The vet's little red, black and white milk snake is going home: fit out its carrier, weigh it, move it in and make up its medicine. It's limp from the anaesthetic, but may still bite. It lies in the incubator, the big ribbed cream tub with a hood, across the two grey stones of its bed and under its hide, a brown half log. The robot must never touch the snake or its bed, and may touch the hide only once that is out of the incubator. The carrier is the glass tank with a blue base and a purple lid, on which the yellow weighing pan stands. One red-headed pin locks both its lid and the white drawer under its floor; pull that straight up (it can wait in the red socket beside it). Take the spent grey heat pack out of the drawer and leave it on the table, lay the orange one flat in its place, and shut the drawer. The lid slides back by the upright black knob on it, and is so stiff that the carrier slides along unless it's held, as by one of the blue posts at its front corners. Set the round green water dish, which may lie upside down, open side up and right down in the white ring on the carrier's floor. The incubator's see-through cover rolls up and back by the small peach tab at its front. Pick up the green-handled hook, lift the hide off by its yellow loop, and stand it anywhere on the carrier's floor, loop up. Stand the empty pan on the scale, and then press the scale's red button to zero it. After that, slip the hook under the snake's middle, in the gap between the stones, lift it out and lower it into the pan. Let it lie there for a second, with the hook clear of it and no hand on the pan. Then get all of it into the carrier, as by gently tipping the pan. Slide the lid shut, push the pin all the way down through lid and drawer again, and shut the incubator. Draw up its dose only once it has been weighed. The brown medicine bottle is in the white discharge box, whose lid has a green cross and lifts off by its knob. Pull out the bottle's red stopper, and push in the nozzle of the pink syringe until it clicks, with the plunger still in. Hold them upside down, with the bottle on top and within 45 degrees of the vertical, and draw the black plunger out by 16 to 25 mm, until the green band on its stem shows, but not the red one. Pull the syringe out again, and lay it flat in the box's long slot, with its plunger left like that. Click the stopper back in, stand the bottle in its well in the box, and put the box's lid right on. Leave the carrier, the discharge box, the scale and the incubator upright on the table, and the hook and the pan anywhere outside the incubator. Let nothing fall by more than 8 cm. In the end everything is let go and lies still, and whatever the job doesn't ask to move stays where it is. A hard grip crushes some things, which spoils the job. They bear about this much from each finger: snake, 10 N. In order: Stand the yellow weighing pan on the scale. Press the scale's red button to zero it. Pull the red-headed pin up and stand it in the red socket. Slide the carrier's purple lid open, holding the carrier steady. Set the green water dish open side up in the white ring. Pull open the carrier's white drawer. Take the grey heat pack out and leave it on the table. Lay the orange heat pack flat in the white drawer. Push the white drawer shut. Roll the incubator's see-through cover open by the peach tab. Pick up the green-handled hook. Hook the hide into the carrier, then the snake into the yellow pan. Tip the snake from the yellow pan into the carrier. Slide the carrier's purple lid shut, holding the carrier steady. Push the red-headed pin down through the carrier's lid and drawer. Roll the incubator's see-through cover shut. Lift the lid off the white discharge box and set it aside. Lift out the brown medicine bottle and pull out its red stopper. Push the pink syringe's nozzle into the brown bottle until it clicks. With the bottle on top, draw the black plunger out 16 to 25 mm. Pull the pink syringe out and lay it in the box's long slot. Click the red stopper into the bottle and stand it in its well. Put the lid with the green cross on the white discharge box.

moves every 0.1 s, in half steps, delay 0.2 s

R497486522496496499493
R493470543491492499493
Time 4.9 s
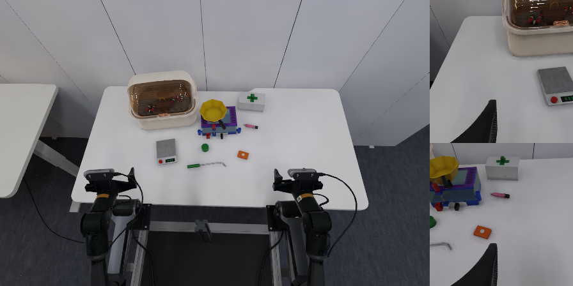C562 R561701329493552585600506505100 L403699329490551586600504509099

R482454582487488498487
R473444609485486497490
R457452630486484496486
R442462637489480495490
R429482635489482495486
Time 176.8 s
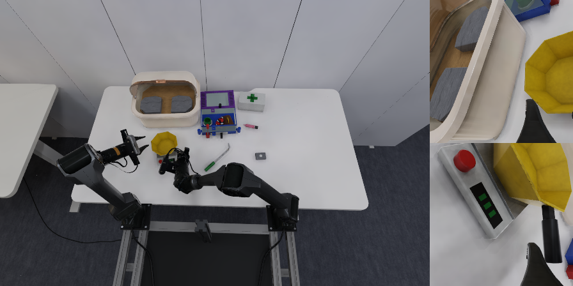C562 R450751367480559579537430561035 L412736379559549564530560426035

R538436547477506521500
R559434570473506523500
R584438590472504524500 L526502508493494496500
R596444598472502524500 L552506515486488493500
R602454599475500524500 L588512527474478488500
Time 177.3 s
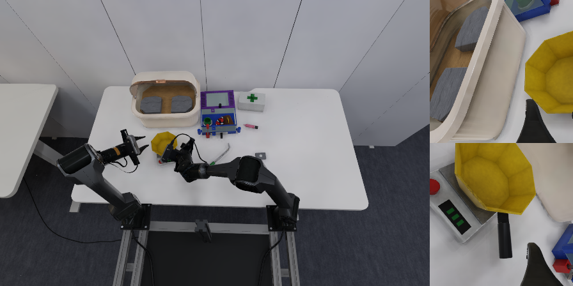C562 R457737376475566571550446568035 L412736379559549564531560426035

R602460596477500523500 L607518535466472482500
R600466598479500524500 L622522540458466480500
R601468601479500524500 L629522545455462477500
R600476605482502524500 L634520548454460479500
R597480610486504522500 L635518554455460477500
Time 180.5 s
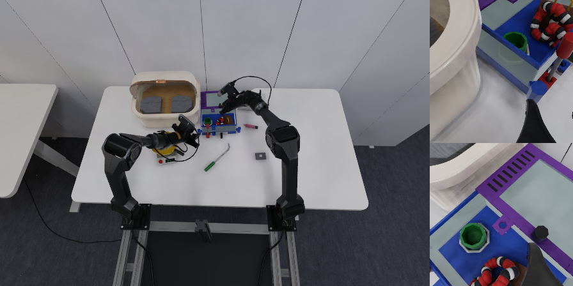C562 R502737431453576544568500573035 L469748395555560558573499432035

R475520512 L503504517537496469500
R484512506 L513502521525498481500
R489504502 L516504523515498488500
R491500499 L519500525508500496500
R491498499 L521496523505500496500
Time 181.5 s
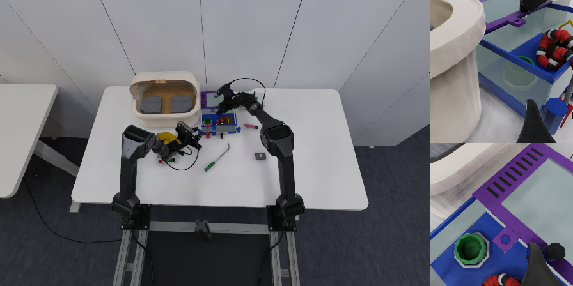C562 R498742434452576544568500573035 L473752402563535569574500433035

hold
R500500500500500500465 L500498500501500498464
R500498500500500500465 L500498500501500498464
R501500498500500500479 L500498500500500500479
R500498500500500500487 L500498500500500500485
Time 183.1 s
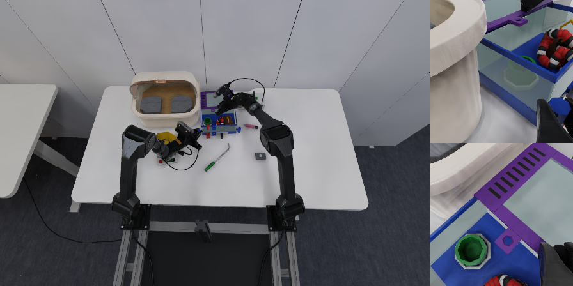C562 R498742434453576544568500574014 L473752402563535570574500433016

R499502444
R496504437 L495498504
R494504436496494499490 L495498504
R494504436496494499490 L495498504
R494504436496494499490 L495498504
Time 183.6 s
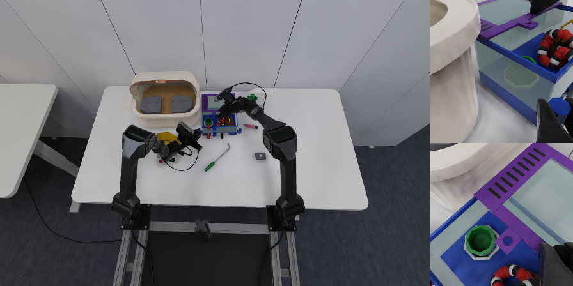C562 R499742426454576546569499572014 L474752401564535569573501432016

R494504433496494499490 L496500502
R495504432496494499490
R495504432496494499490
R495504432497494501490
R497504433497494501490
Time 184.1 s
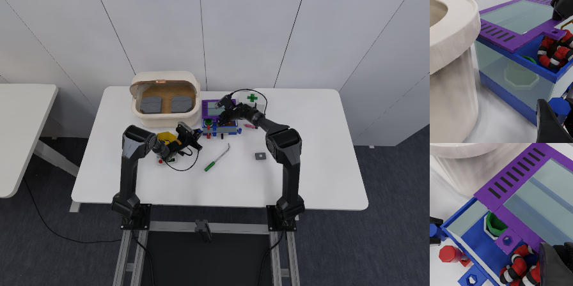C562 R500742417454576546569499572014 L474752401564535569573500432016

R497504433496494499490
R496502445496496499490
R495502453
R495502468
R495502475
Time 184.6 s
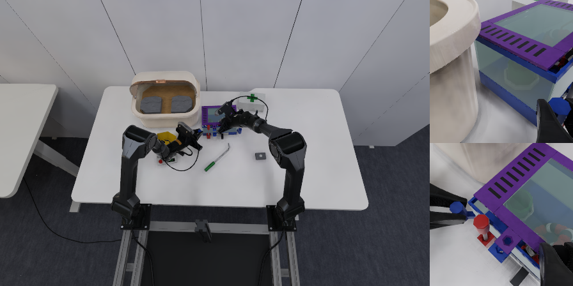C562 R500742408454576545569499572014 L474752401564535569573500432016

R494502479
R496502481
R495502482
R495502482
R494502484
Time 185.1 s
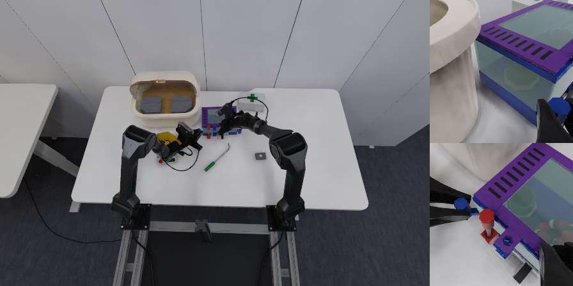C562 R500742407454576545569499572014 L474752401564535569573500432016

R496502488
R497500491
R497500491
R496500492
R496500492
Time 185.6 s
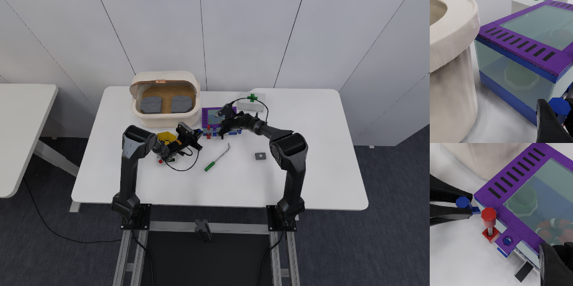C562 R500742406454576545569499572014 L474752401564535569573500432016

R496500492 L498500503
R494500494
R496500495 L498500503
R496500495 L498500503
R496500495 L498498503
R496500495
R496500495
R496500495
R496500495
R496500495
R496500495
R496500495
R496500502
R497502508
R497502512
R497502515
R498502513
R498502513
R499502512
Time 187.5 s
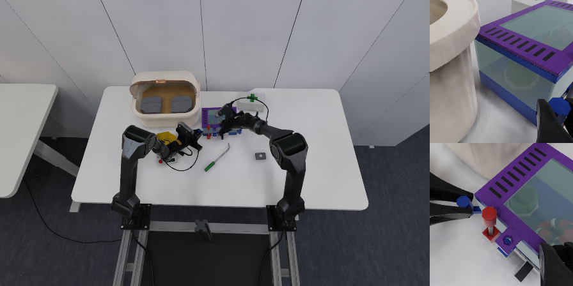C562 R500742406453576544568500573014 L474752401564535569573499432016

R499502512
R499502512
R499502512
R501502510500502500523 L503500499502502501520
R502502508500502500523 L503500499502502501520
R504500508502504501518 L505500496502502501516
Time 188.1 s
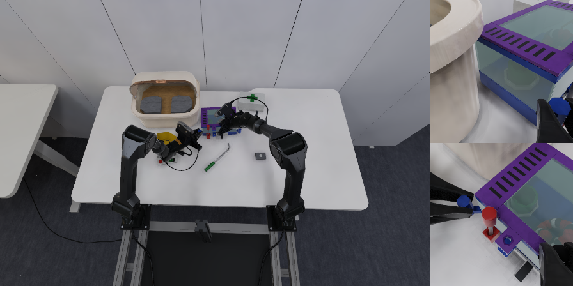C562 R499742406453577543567500574016 L473752401563535569574499433017

R513498521506508499500 L517506482501508503500
R516500520506508499500 L518506481499510504500
R516500520504508501500 L514506483499508504500
R513500516504506501500 L513506484501508503500
R511500512 L492494468498506503500
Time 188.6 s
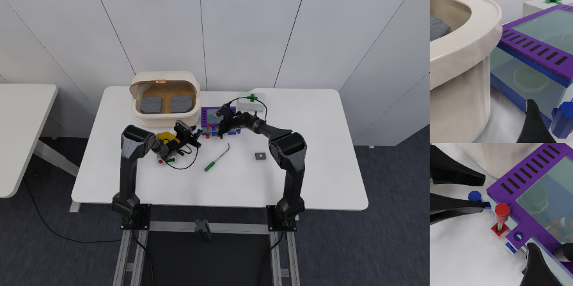C562 R498742405451577541566501575035 L472752404561534572576499436035

R507500507 L471484454
R505502503 L450462452498498506500
L440446460499494509500
L438422481499488512500
L440414493497484515500
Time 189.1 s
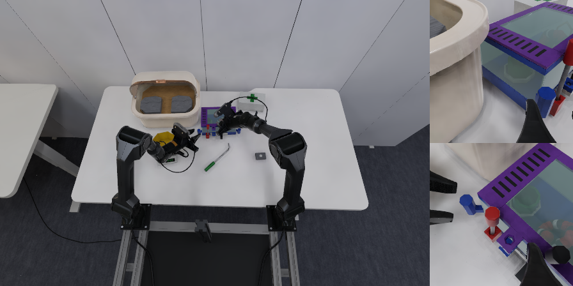C562 R499742407452576543567500574035 L467746396561536570575501434035

R511480488498504499500 L439400512496478517505
R520460477498506496500 L437390526494472516505
R511440473497520498500 L432386544488466514505
R496428473497530498500 L430382559485460512500
R471444471490540501500 L424392574474454509505
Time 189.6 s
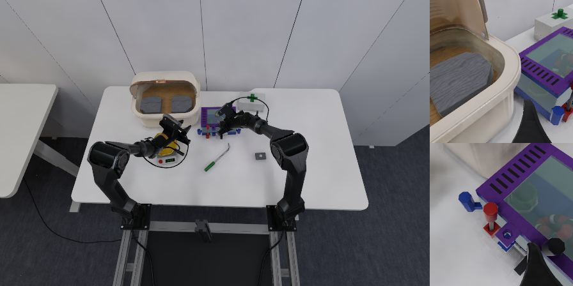C562 R501740406454577544570500572035 L458726398550540577581509442040

R469462477491532499500 L442434551477466506500
R460468481490540501500 L438442553469462506500
R450476478489552498500 L433450561462458506500
R436482474489566495500 L424446574453452505500
R434500473488572492500 L422460578447450501506
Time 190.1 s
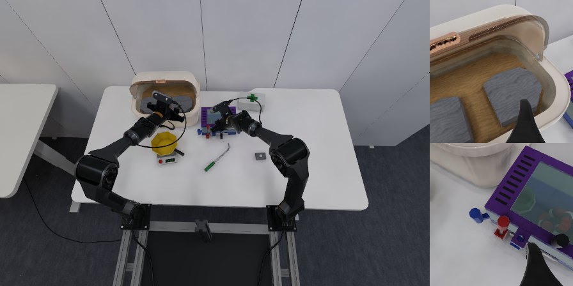C562 R496732401467581548585503552035 L447706411527553581593509463045

R441514473487572491500 L421472575443448498506
R458514480490556493500 L432480566454454493505
R474510485494542494500 L443484556462460492500
R490502493499522494500 L462490539477472492500
R498496499501512496500 L475496527484482494500
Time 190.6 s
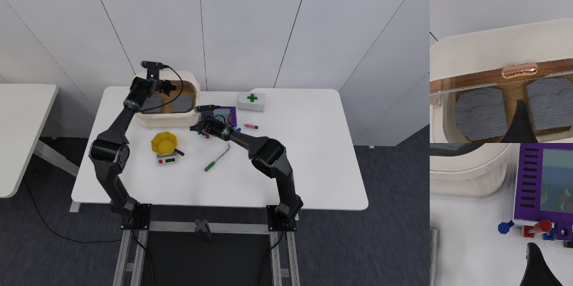C562 R483734395494587549600502509035 L433695430501576565600503495053

R502492501 L486502510491490496500
R502492501 L492504502495494497500
R502492501 L494506498495496497500
R502494501 L496504499
R500494500 L494504498
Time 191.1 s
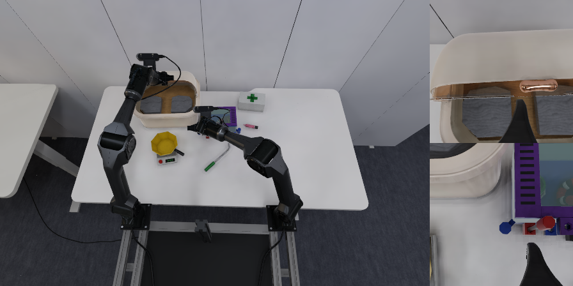C562 R482734395497587549600501504035 L430694434498579561600501501053

R500494500 L494504498
L494504498
L497502501
hold
hold
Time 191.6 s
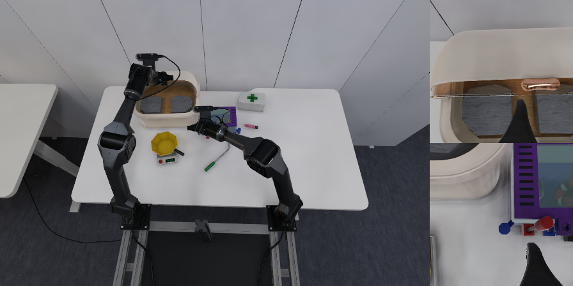C562 R482734395498587550600500504035 L430694433498580560600500502053

hold
hold
R502520518497502501500
R506540535
R507552543494504501500
R509556544494504501500
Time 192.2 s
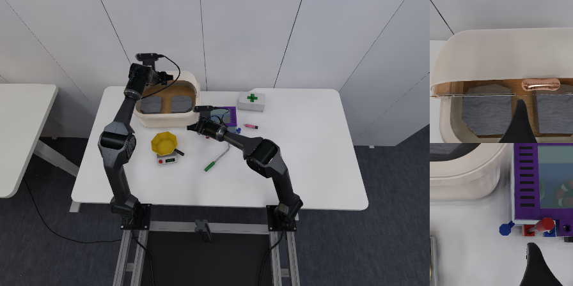C562 R482734396498587550600500504035 L429694433498580559600500503053

R504544534
R499536526
R496520514
R494510508
R497504505
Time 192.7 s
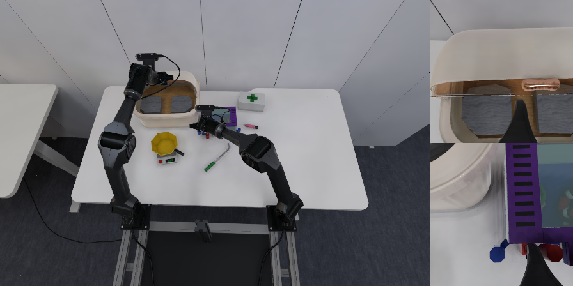C562 R484744403501588548600499501035 L429694433498580559600500503053

R498504506
R499504504
R499504504
R498504503499500502464
R499504502497500501464
R500504500497500501479
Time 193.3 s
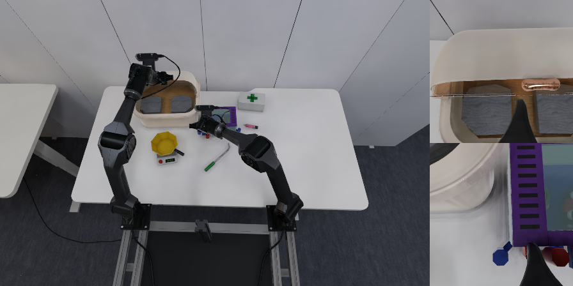C562 R483744403499588548600500502029 L429694433498580559600500503053

R503502499498500499487
R503502499500500500487
R501502498500500500487
R502478497
R502452497
R504428498
R502402497
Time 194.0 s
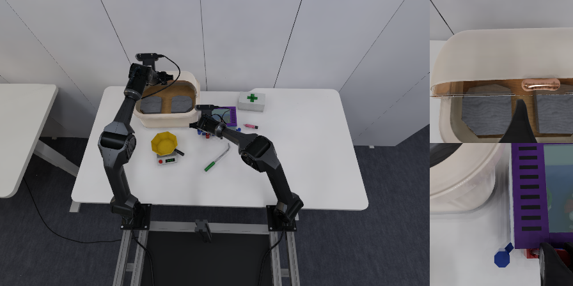C562 R483744404499588547600500502014 L429694433498580559600500503053

R501388498
R501388496
R500406493
R501418491
R507436490
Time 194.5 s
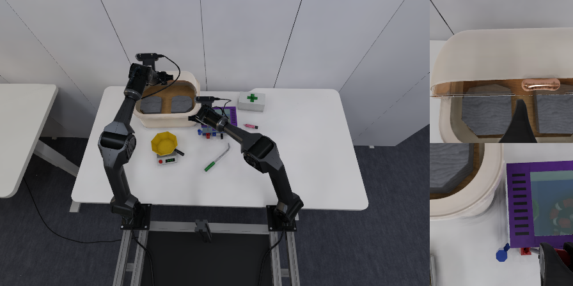C562 R484728404499588547600500501014 L429694433498580559600500503053

R511450491503500499490
R523464491506500502490
R533470493509500501490
R534476496509500501490
R531480501509500501490
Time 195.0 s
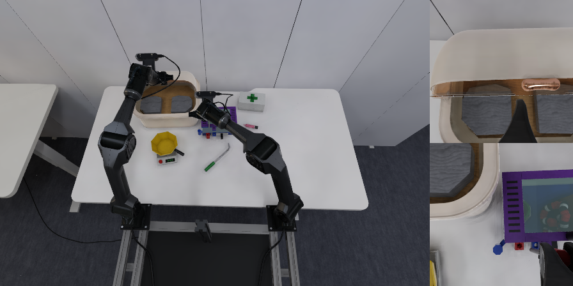C562 R486721403500589546600500502014 L429694433498580559600500503053

R521480504508500503490
R511480505508500503490
R506480506506500502490
R504480505506500502490
R502480504
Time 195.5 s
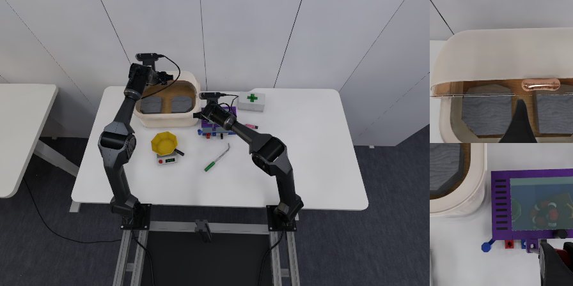C562 R490721402500588548600499502014 L429694433498580559600500503053

R502482504
R502484504
R502490501
hold
hold
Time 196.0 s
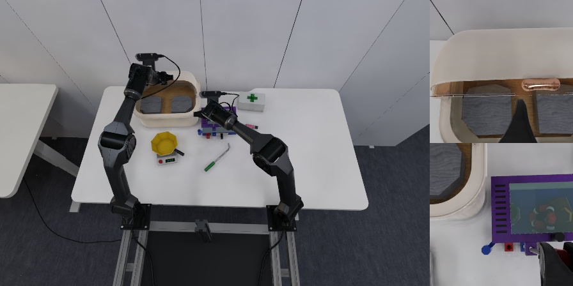C562 R491719403499587550600500502014 L429694433498580559600500503053

hold
hold
R497506498501500498490
R494510494505500496490
R494514494505498496490
R493516493
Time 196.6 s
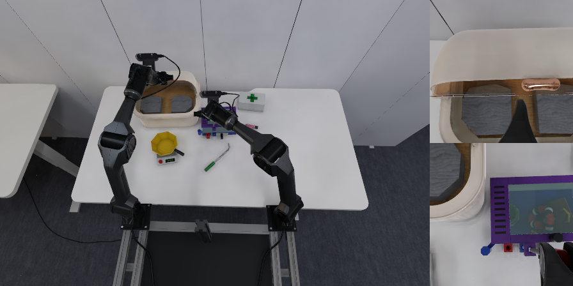C562 R491719403500586551600499502014 L429694433498580559600500503053

R493516496
R494516498
R494516498
R494516498
R494530498
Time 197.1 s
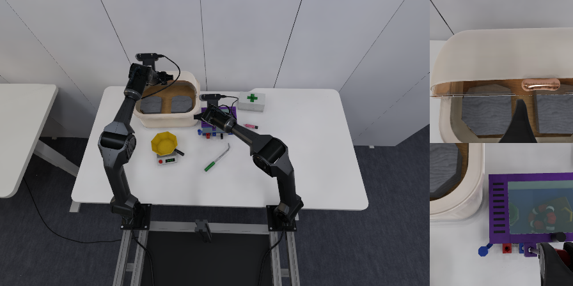C562 R491722402500585552600498502014 L429694433498580559600500503053

R494544498
R494554498
R494560501
R494562501
R497560501
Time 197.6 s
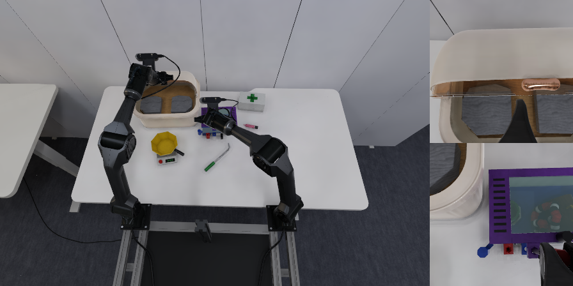C562 R491727402500585553600499502014 L429694433498580559600500503053

R497554501
R499548502
R499544502
R500542500
R500538500
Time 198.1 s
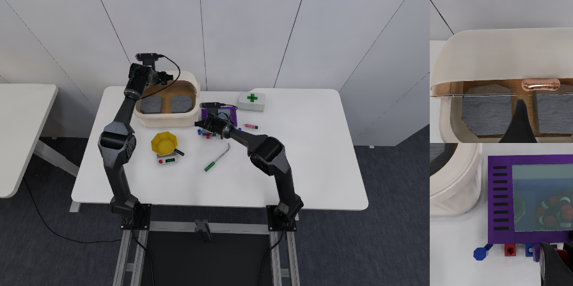C562 R490736402500585553600499503014 L429694433498580559600500503053

R500536500
R500528500
R500524500
R500522500
R500522500
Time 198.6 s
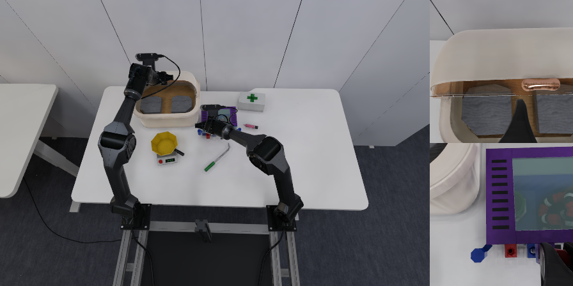C562 R490739402500585553600499502014 L429694433498580559600500503053

R500522500
R500522500
R500522500
R500520500
R498518499
R501508498
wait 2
R501500498498502499519 L501514513
